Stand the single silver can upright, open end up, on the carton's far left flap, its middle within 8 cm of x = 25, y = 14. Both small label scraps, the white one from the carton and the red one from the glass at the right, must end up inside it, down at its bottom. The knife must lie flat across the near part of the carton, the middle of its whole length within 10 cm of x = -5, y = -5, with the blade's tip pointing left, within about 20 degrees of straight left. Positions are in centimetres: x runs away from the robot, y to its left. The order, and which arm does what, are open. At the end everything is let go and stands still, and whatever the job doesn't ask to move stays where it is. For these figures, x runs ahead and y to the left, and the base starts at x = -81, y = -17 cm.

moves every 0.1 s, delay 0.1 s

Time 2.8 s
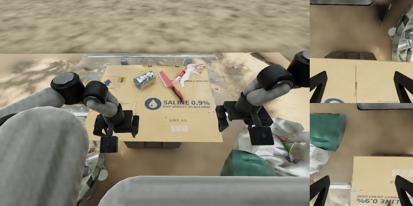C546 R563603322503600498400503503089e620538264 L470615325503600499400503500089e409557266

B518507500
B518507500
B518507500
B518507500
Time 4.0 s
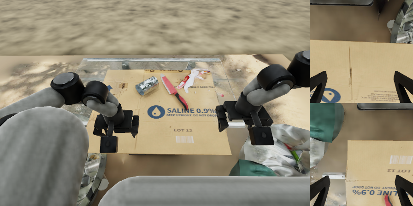C546 R563606321503600498400503502089e620540263 L469617323503600499400503499089e409560263

B518506499
B518506500
B518506500
B518507500
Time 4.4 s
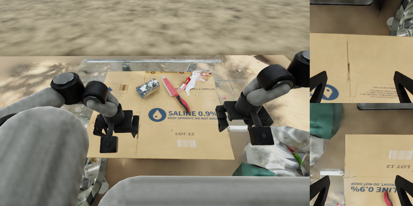C546 R562605318503600498400503502089e620539260 L468616320503600499400503498089e408559260

B518507500
B518507500
B519507500
B519507499
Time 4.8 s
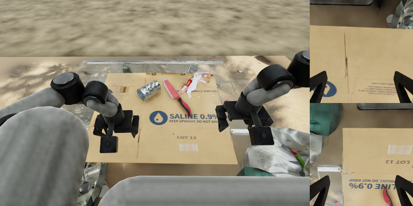C546 R563607317503600498400503502089e621541259 L469618319503600499400503499089e409560260

B518506500
B518506500
B518506500
B518507500
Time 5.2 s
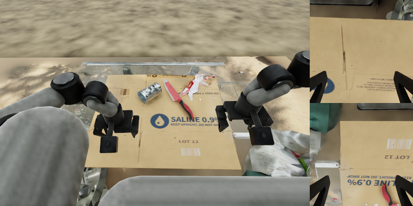C546 R562607322503600498400503503089e620541264 L469618325503600499400503499089e408560265

B518507500
B518507499
B518507500
B518507500
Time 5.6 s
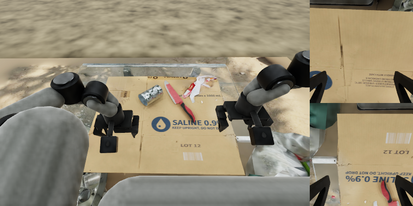C546 R564606321503600498400503501089e623541264 L471617322503600499400503498089e411560261

B518506500
B518506500
B518506500
B518507500
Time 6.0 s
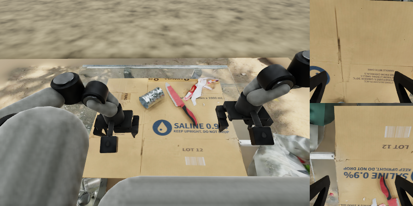C546 R565602321503600498400503502089e623537263 L472613323503600499400503499089e411556263

B518507500
B518507500
B518507499
B518506500
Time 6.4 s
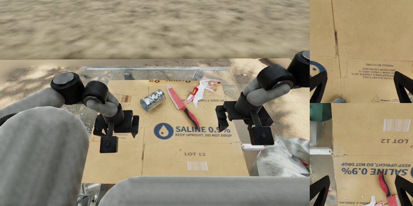C546 R559604320503600498400503502089e617538262 L466615321503600499400503498089e406557261

B518506500
B518506500
B518507500
B519507500
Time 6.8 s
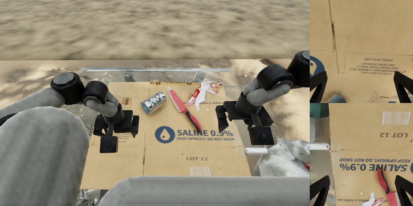C546 R564604321503600498400503502089e622539263 L471616323503600499400503499089e411558263

B519507500
B519507499
B518507499
B518507500
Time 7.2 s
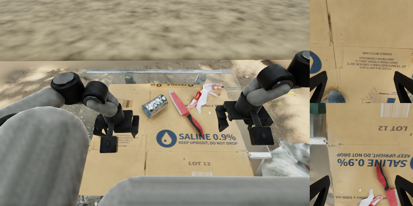C546 R563605321503600498400503502089e621539263 L470616323503600499400503499089e409558264

B518506500
B518506500
B518506500
B518507500
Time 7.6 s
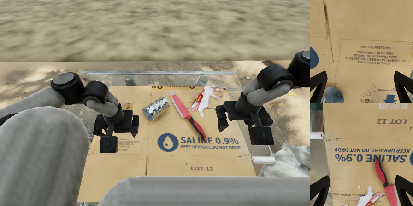C546 R564603320503600498400503502089e622538262 L471615322503600499400503498089e411557261

B518507500
B518507500
B518507500
B518506500
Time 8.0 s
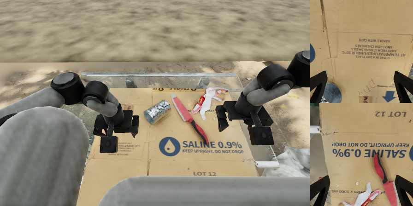C546 R564604321503600498400503501089e623539263 L471616322503600499400503498089e411558261

B518506500
B518506500
B518507500
B518507500
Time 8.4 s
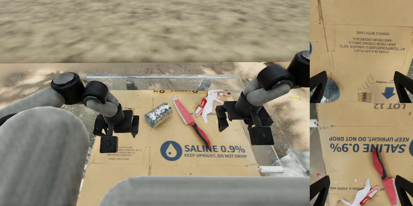C546 R563604320503600498400503502089e621539262 L470616322503600499400503498089e409558261

B518507500
B518507499
B518506500
B518506500
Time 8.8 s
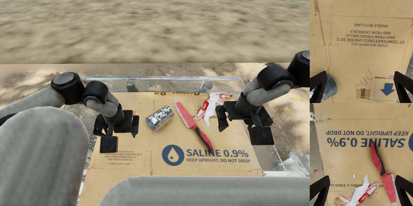C546 R562607322503600498400503501089e621542264 L469619323503600499400503498089e409561263

B518506500
B518507500
B518507500
B518507500
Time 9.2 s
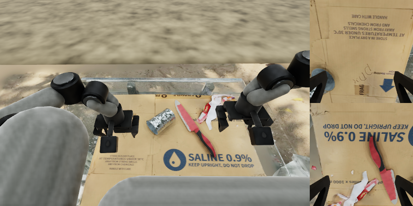C547 R561608319503600498400503501089e619542262 L467619321503600499400503498089e408562260

B518507500
B518506500
B518506499
B514505500
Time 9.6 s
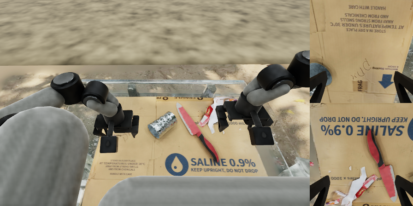C545 R568605319503600498400503502089e626540261 L475616321503600499400503498089e414559260

B509504500
B504503500
hold
hold
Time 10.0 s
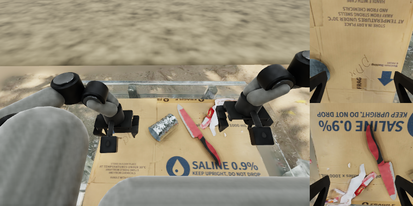C546 R561602320503600498400503503089e618537262 L468613323503600499400503500089e407556264

hold
R502504504500502500500 L502500501500496500500
R505508508500504500500 L504501503500492500500
R512519519501508500480 L510502506500484500500
R516529525501512501480e497516505 L514503509500476501500e501495504
R519538531501517502469e495522507 L519503509500471500500e502497506
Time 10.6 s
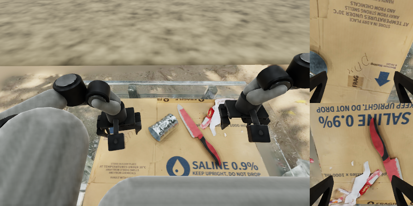C546 R566609326504600499401504514068e617541263 L472614325503600498403502476089e408558264

R519539534502518502480 L519500513501469501500
R515539533502515502478 L518499516501467501500
R510542523500511503490 L524502510500468499500e514523510
R503542512500506503495 L523502510500468500500e516516515
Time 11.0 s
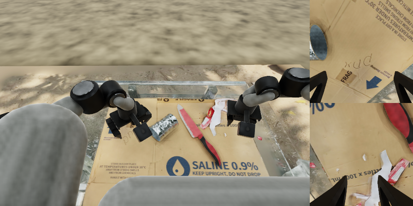C546 R575624338503600500406502535036e615552265 L479616329502600499425501434089e411563267

R500541506 L521499514501468501500
R496531501 L520496517502471496500
R496522500e494511502 L518498513501474493500e512505515
R497510500e498503502 L517500513501474487500e507506506
